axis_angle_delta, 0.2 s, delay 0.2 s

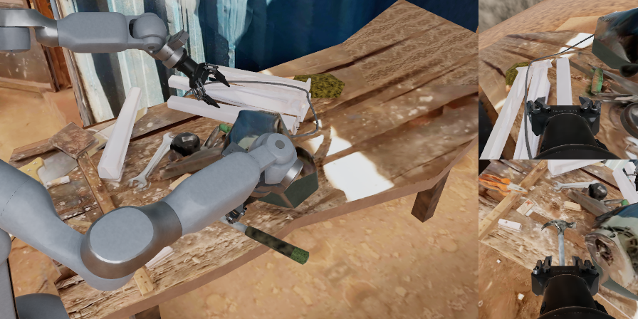R 538 -316 75, 2 42 -91, 92 35 18, 52. L 780 87 88, 54 -49 -68, -80 -56 -24, 88. Camera 61 -996 998, 43 60 -67, 81 -58 0

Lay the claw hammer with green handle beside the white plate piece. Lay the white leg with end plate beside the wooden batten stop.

right position: 0.4 0.2 -0.1; rotation: -0.51 0.00 0.86 1.7; gripper: 5.1
left position: 0.8 -0.3 -0.1; rotation: 0.60 -0.31 -0.73 0.3; gripper: 8.7
